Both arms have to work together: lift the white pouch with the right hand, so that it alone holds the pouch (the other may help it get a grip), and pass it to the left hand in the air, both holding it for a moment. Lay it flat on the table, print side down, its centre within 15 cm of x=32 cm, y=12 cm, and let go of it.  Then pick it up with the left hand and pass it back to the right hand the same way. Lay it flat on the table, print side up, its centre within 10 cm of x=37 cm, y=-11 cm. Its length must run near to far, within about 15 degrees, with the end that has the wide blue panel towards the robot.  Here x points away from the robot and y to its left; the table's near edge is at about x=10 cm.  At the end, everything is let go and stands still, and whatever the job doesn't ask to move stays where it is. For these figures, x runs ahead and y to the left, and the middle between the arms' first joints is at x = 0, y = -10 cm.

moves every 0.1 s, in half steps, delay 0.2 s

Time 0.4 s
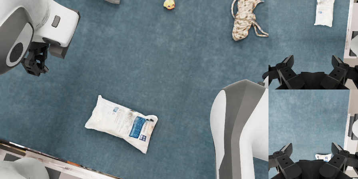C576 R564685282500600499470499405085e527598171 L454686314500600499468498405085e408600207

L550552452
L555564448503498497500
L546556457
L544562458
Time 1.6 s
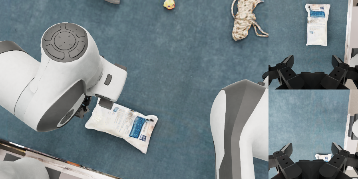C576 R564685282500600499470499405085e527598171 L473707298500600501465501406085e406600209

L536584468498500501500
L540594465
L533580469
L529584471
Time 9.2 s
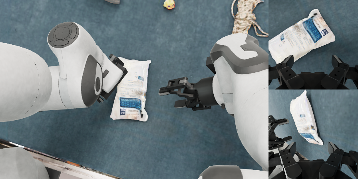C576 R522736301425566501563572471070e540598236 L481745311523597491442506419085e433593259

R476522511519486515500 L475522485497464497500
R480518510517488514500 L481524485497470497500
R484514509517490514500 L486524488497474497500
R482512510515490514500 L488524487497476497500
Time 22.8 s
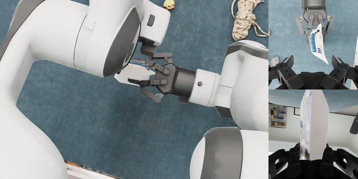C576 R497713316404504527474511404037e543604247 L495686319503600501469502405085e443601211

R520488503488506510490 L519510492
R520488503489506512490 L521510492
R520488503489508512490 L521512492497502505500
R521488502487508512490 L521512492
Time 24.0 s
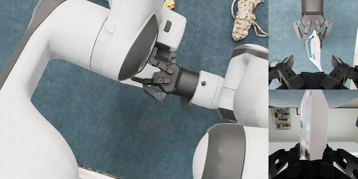C576 R499712317405500531469501405037e544604248 L500688317500600500467500406085e444601213

hold
R497500497
R497500497
hold
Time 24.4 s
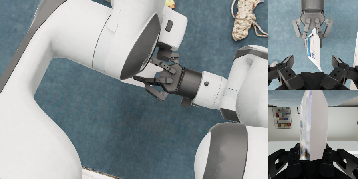C576 R500712317405500532468500405037e545604248 L500688317500600500467500406085e445601214

hold
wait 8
L504504499499496504500
L508512500498492509500
L511534501499490511500
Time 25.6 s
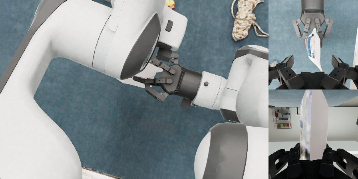C576 R500712317405500531469500405037e544604248 L500688317500600500468500405085e445601214

L513550502498490513500
L510546505498494509500
L507546508
L504542513
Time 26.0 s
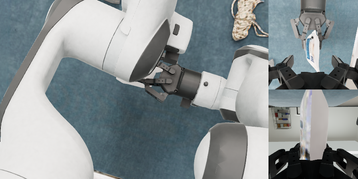C576 R500712317405500531469500405037e544604248 L501692316494600498472497404085e447601215

L502542512
L497544511
L497542509
L494536508
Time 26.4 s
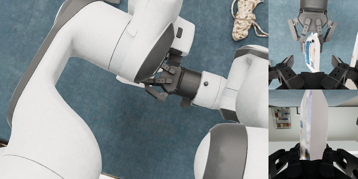C576 R500712317405500531469500405037e544604248 L502698316493600497473495404085e449600218

L494532508
L494532508
L494532508
L494534508
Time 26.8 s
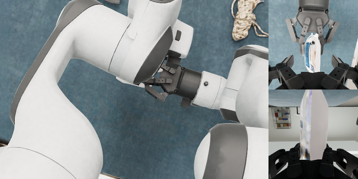C576 R500712317405500531469500405037e544604248 L502700316493600497473495404085e449600220

L496528507504500499460
L496524507504500499460
L497518509504500499460
L497516509504500499460
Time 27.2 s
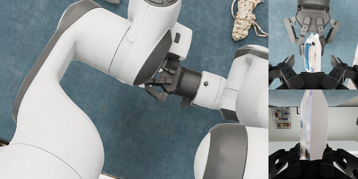C576 R500712317405500531469500405037e544604248 L502703316493600497473495404072e449600221

L497514509504500499460
L497514509504500499460
L495512506504500499460
L495510504502500499464
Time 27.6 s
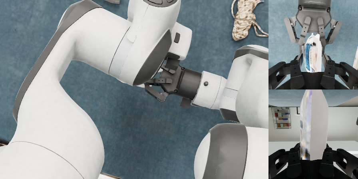C576 R500712317405500531469500405037e544604248 L502704317493600497473496404036e449599221

R498496499 L495506506502500501472
R497494497 L495504506502500501473
R497494497 L495504506502500501473
R497494497 L495504506502500501473
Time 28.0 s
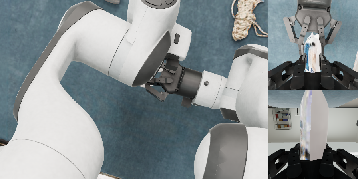C576 R500713317405501531469500405037e544604248 L502704316493600497474496404026e449599222

R497494497 L495504506
R497494497 L495504506
R497494497 L495504506
R497494497 L495504506
R497494497 L495504506
R497494497 L495504506
R497494497 L495504506
R497494497 L495504506
R497494497 L495504506
R497494497 L495504506
R497494497 L495504506
R497494497 L495504506
R499494496501500504539 L495504506
R501494496501500504539 L495502506
R524496489501500504539 L486500508
R549508483499502498530 L479494515
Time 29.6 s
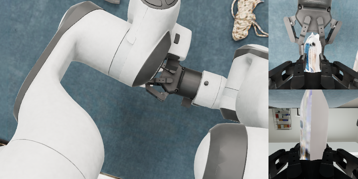C576 R500712317405500531469500405041e545604248 L502705316493600497474496404026e449599222

R579532478498504494521 L471488515499498498490
R601548476498506492512 L463482517496496495490
R611560473498506492500 L455480518494496493490
R586558481498506492500 L468480512494498495490
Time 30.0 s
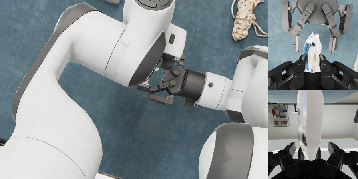C576 R505709314404497529471500404076e547604248 L498706318493600498477496403026e449599222

R571572487500506494500 L464482506486488489490
R558582491500504494500 L463484503479478485490
R543576496500502494500 L454486501471470481490
R535568500500500492500 L451490502466464479490
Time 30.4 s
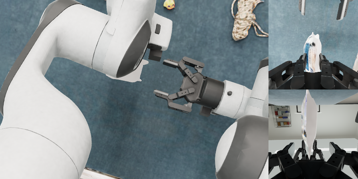C576 R515712310405497531469499405076e551606249 L492706321495600494483494402026e447598224

R528556504502500491500 L452494502465460475490
R525546505502500491500 L458496500463460475490
R525540505502502491500 L461500497463458474490
R525540505502502491500 L465500496465458475490
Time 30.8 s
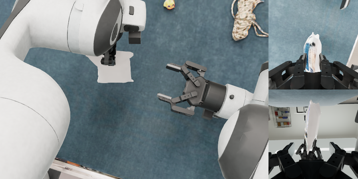C576 R516716310405497531469498405076e553608252 L482707323506598481501481402026e445596230

R522538504500502492500 L467502495465458473490
R515532502500502494500 L468502497465458473490
R507522502 L470504497465458473490
R501512502 L472506498465456473490
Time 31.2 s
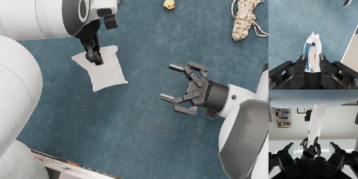C576 R519719310405498531469500405076e553610254 L474710323518594471517468407026e442594238

R499504502 L475508499465456473490
R496498501 L477508499464456471490
R496494501 L479510500464458471490
R496494499 L480512502464456471490
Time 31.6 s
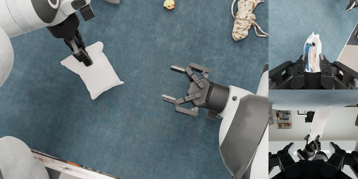C576 R520722310405499532468500405076e554611256 L465716324536586463535451420026e434592249

R496494499 L482514503464456471490
R496494499 L485516505464456469490
R496494499 L486520508466456469490
R496494499 L488524510466456470490
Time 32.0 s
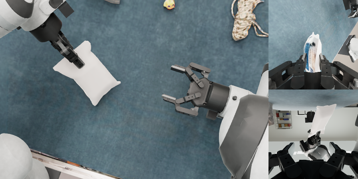C576 R520722311405500532468500405076e554611255 L459721323551576460545436437026e425593259

R496496499 L491528513468454470490
R498496499 L494532514469454472490
L498536515469454472490
L501538516469454472490
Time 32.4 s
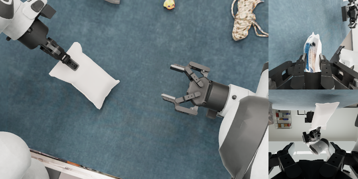C576 R519721311405500531469501405076e553611255 L455727323565565461549425456026e415595268

L505542517474460474490
L508544519479466477490
L510548518486476481490
L512548519492486486490e456550561
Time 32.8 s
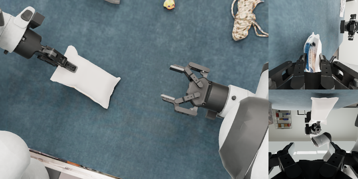C576 R519721310405500531469501405076e553611255 L453735323577554468549416476026e403600278

L509544522497492490490e470542553
L509544522502496493490
L510532520505498494490
L510522518505500496490
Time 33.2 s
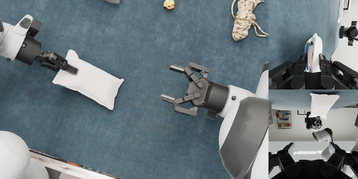C576 R519721310405500531469501405076e553611255 L454743323583547470546412487025e395607285

L505516517506500498535
L499514517508500498535
L474514524508500500535
L455504530507500496527
